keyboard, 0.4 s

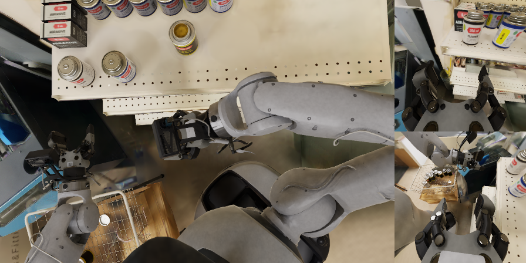R -152 587 5, -86 42 -28, -28 8 96, 67. L -442 700 47, -15 16 98, 99 -5 16, 94. Camera 715, -13 99 5, 99 13 0

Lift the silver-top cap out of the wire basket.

L> a15 f20 s39 k4 q3 l2
